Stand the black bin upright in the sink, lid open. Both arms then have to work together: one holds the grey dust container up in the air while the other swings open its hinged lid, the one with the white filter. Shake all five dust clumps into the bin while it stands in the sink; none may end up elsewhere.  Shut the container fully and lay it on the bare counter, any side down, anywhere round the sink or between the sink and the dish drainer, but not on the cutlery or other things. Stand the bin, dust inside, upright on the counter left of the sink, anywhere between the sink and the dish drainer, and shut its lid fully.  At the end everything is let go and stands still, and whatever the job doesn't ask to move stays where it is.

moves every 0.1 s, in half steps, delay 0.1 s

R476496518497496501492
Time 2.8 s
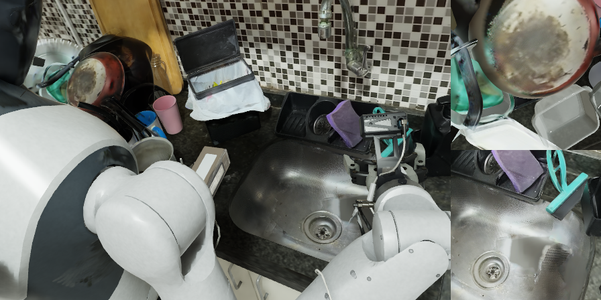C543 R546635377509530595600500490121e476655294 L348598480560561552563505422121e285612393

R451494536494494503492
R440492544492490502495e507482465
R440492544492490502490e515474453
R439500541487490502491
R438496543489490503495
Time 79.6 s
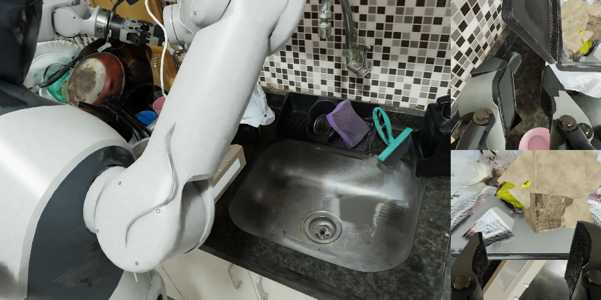C543 R468632451500590543600501497064e497543358 L436609486588547500500500400011e324556435

R498506496 L511532548500504500493e540532530
R498506496 L522540543500502500494e541536529
R498506496 L537540519
R499506497 L545536503
R498506496 L551522492
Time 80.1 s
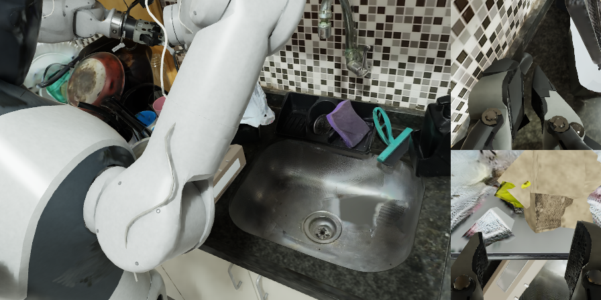C543 R468632451500590543600501498064e497543358 L441617496588547499498501400000e334562442

R498506496 L552514493
R499506497 L552508493
R499506497 L549508491
R498506496 L534498485
R498506496 L521490480
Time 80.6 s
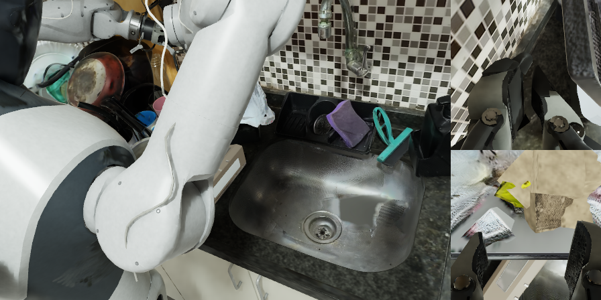C543 R468632451500590543600501498064e497543358 L453619494588547498498500400000e343563443

R499506497 L508478475
R499506497 L501468470
R501476494502498501500 L498472476e472492493
R505448491503498502500 L499478481e477496496
R510440499506498501500 L502486485
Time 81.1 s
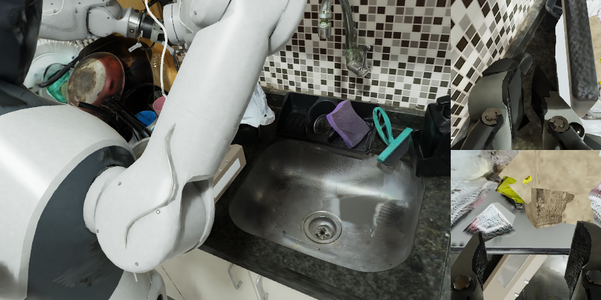C543 R468630450500591542600501498064e498543356 L455615488588548498498500400000e340560442

R520454489520492502500e544502444 L501484482
R533468475531486506500e572516417 L500480477
R538478462532484512506 L500478468
R545480459532486509506 L500480461
R543482458532486509508 L500484449
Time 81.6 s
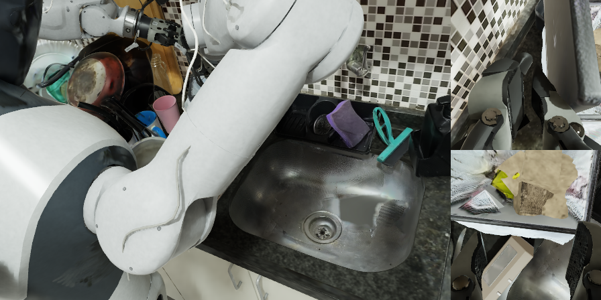C543 R475622445490579560599504511067e510545338 L455612481588547498498500400000e336558440

R542480460533484510505e566568390 L499486442
R544482461533486510507e560584389 L498494436
R544482461534486513505 L498502436
R544480461535486511507 L498516439
R547480463533488510505 L499522442
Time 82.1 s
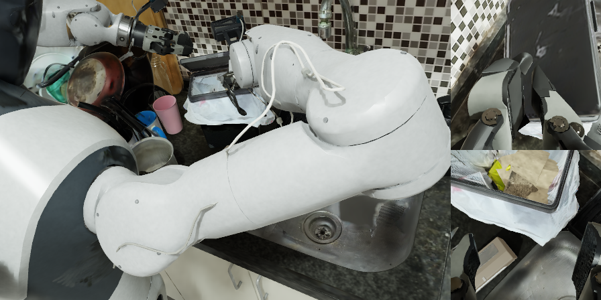C543 R484619434474558577596505529078e523562313 L455611466588547499498500400000e330555437

R529484478520494509500 L497514466
R527486481518496508505 L497512489500500504500
R526482478523490504505 L500516504502498508500
R531486479521492508500 L502518504501500510500
R524486491515498506500 L502508501
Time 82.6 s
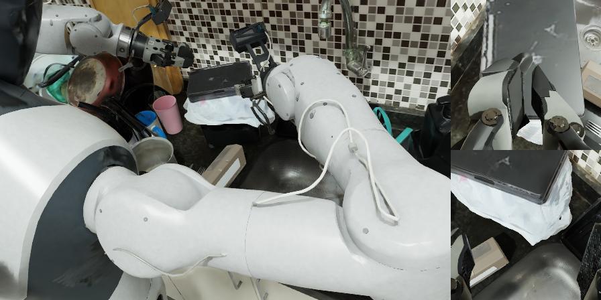C543 R491616427462540583592504540086e525582296 L454615460586551498498500400000e329555437

R520488493511500504505 L502506508500500504500e504506505
R518488489512496503500 L502510513500500507500e509504505
R521490491512496503500 L504508514500500507500
R517492494511498502500 L502508508
R515492495508500502500 L502506508500500504500
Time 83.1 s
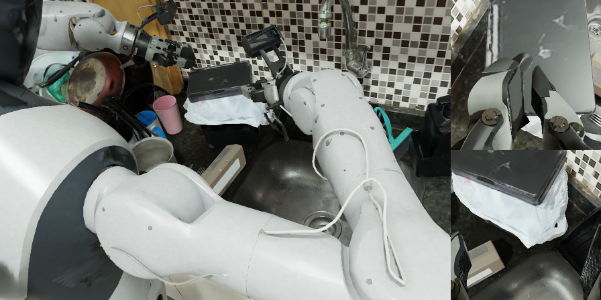C543 R495615424457531585590502544090e524594291 L454617463583556498498501400000e332555438

R513492494508500502500 L500508507
R515492495508498502500 L502508508500500504500
R514492496506498501500e497508494 L500508507
R514494496506500501500 L501508505500500504500
R508496498 L501508503
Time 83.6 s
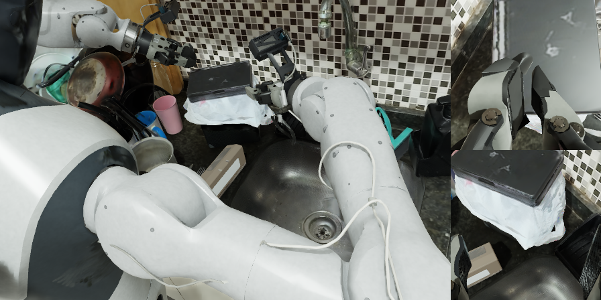C543 R496614422455525586589501546091e522598289 L455618464581558498498501400000e333554438

R507496500 L502506501
R504496500 L500504500
R504496500
R504496500
R503496502
hold
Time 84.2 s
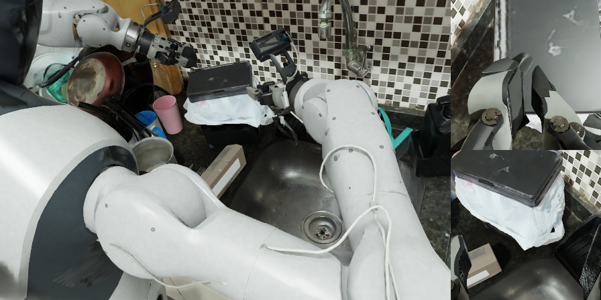C543 R497614422455524586589501546091e522600288 L455619465581559498498501400000e334554438

hold
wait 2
L513510505
L524520510
L519514507
L513512505
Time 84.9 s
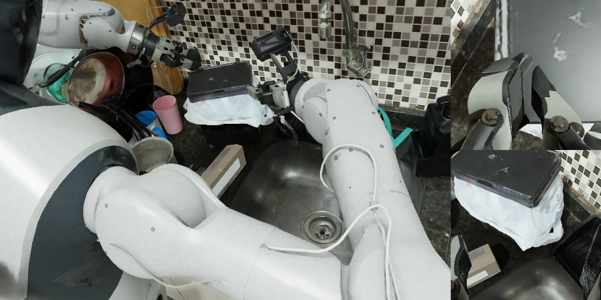C543 R497613422455524586589501546091e522599288 L457622466580560498498500400000e337555439

L515512506
L511512504
L508510502
L505510503
L502512501
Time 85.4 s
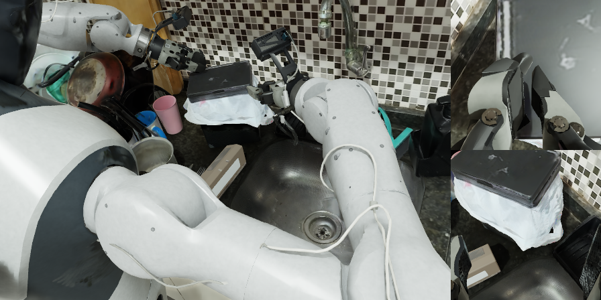C543 R497613422455524586589501546091e522599288 L460625467581559498498500400000e340557441

L500510500
L500510500
L498514499
L497518501
L496522500
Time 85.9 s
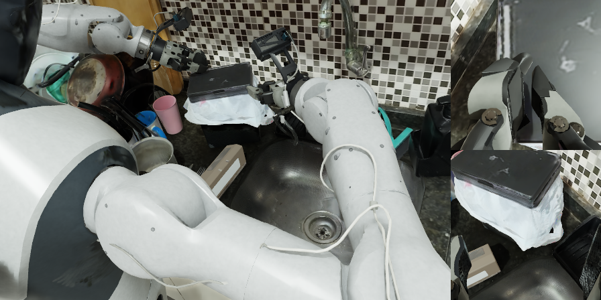C543 R497613422455524586589501546091e522599288 L460625467581558498498500400000e341557441

L494522499
L494522499
L492522498
L492522498
L492522498
L492520498
L492520498
L492522498
L492522498
L492520498
L492520498
L492522498
L492522498
L492520498
L489484496500500504514
L482446494499500502511
L461426491501500491524
